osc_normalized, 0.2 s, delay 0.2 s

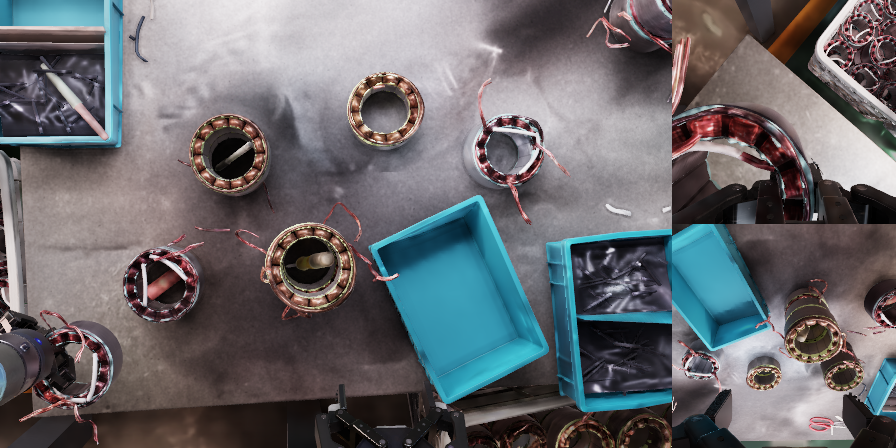R 373 -363 427, 49 -1 -87, 0 100 -1, 88. L 375 83 120, 0 0 -100, 73 68 0, 23. Camera 560 -254 1158, -1 -8 -100, 0 -100 8

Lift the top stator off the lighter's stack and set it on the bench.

[0.000, 0.000, 0.000, 0.000, 0.000, 0.000, -1.00, 0.002, -0.001, -0.052, 0.000, 0.000, 0.000, 1.00]
